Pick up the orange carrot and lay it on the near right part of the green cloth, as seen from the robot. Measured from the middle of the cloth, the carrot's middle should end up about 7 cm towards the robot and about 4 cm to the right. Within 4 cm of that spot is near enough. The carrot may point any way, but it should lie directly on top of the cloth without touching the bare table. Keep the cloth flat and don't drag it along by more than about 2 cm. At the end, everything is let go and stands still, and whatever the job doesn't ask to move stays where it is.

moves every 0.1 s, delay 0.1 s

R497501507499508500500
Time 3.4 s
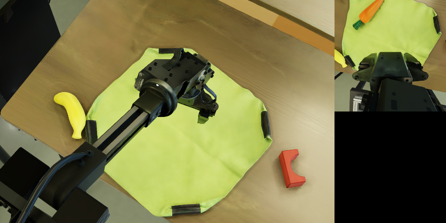C566 R506684329499599511406495534056

R494498518499516500500
R490502526498517501500
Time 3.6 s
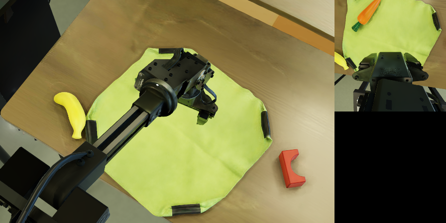C566 R506684330499599510410495543056

R486505534498515501500
R484510535497515501500
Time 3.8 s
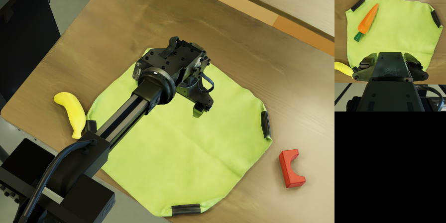C566 R505685335500600509417495556056

R483513535497516501500
R484515533497516501500
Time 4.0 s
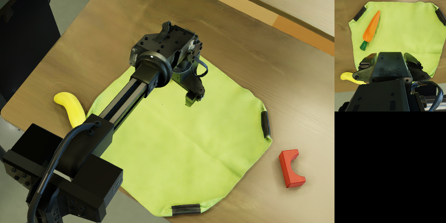C566 R502687341501600507425496566056

R485516530497514501500
R489511520498508500500
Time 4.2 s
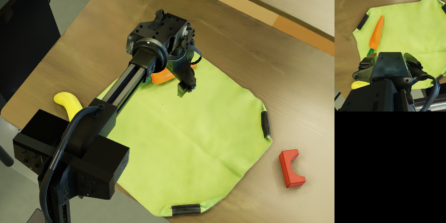C566 R500690347501600505434497575056

R491510516499507500500
R492510517499509500500
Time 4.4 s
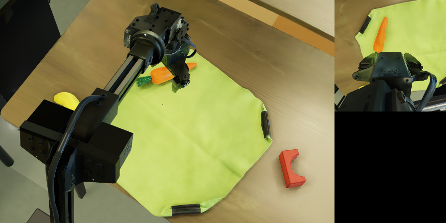C566 R499693350501600503439498580056

R492510517499508500500
R492509513499507501500
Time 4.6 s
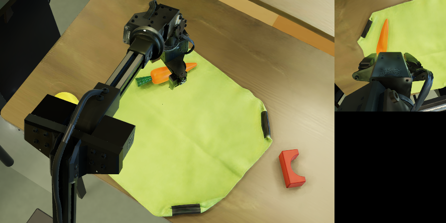C566 R498695353501600502445498584056

R494504508500503501500
R496503507500503500500
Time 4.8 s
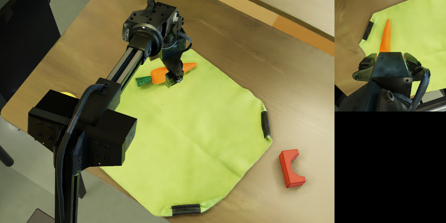C566 R497697354501600501449499586056

R497503507500506500500
R496504507500506500500
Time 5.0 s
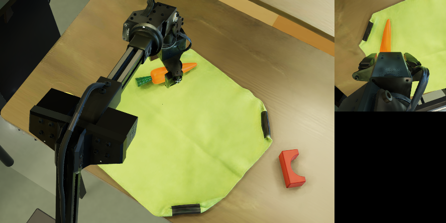C566 R497698355500600501452500588056

R496504507500505500500
R496505506500505500500
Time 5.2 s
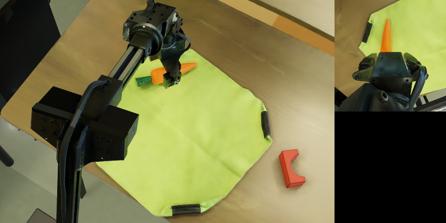C566 R497700355500600500456500590056

R496505506500505500500
R497502507501503500500
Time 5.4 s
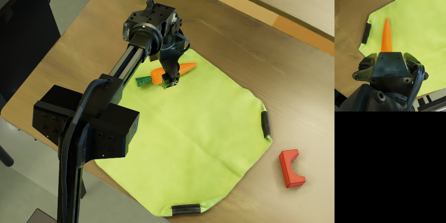C566 R496701356500600498459501591056

R498499506
R498497505
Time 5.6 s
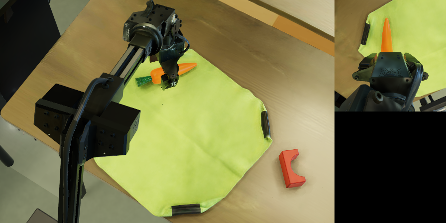C566 R496702356499600498461502592056

R498496505
R498496505
R498497505
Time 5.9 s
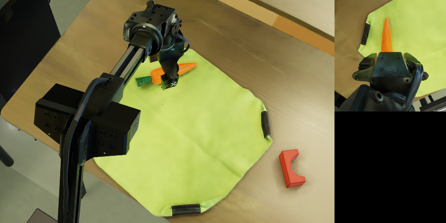C566 R496702356499600498461502592056

R498497504
R499498503
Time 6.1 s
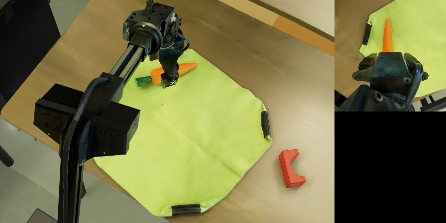C566 R496702357500600499461501592056

hold
hold
